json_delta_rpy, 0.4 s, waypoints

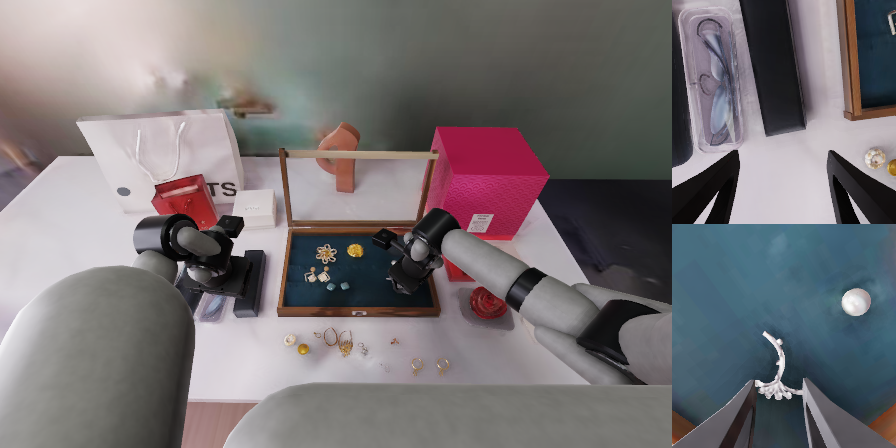R 503 -87 23, 14 15 -98, 70 -71 -1, 30. L 431 270 123, 31 -4 -95, -14 -99 0, 56. Base. Camera 63 62 677, 70 1 -72, 1 -100 0

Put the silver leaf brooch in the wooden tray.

{"right": {"position": {"x": 0.5, "y": 1.8, "z": 0.5}, "rotation": {"roll": 0.2, "pitch": -0.1, "yaw": 0.1}, "grip": 0.53}, "left": {"position": {"x": 0.1, "y": 0.1, "z": -0.1}}}
